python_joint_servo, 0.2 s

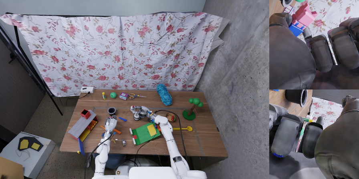R joints -41 -5 -13 -87 4 -19 38, 595 72 198, -20 98 -6, -82 -13 56, 45, tips -61 -140 231, -59 -195 231, -26 -143 131, -7 -150 124, 12 -154 121. L joints 78 12 -4 -116 114 -3 16, 547 260 153, 76 31 -57, 64 -16 75, 23, tips -52 149 226, -53 181 226, -20 146 129, -1 149 124, 18 153 119. Camera -65 66 1251, 66 -1 -75, 0 -100 0
right.servo_j([-0.711, -0.091, -0.221, -1.517, 0.068, -0.334, 0.655])
right.gripper.move(0.045)
right.move_thumb(-0.061, -0.140, 0.231)
right.move_index(-0.059, -0.195, 0.231)
right.move_middle(-0.026, -0.143, 0.131)
right.move_ring(-0.007, -0.150, 0.124)
right.move_little(0.012, -0.154, 0.121)
left.servo_j([1.361, 0.204, -0.077, -2.024, 1.995, -0.058, 0.276])
left.gripper.move(0.023)
left.move_thumb(-0.052, 0.149, 0.226)
left.move_index(-0.053, 0.181, 0.226)
left.move_middle(-0.020, 0.146, 0.129)
left.move_ring(-0.001, 0.149, 0.124)
left.move_little(0.018, 0.153, 0.119)

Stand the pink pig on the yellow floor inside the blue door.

right.gripper.move(0.048)
right.move_thumb(-0.061, -0.141, 0.231)
right.move_index(-0.059, -0.194, 0.231)
right.move_middle(-0.026, -0.142, 0.131)
left.servo_j([1.425, 0.259, -0.097, -2.078, 2.096, -0.053, 0.215])
left.gripper.move(0.000)
left.move_thumb(-0.053, 0.148, 0.226)
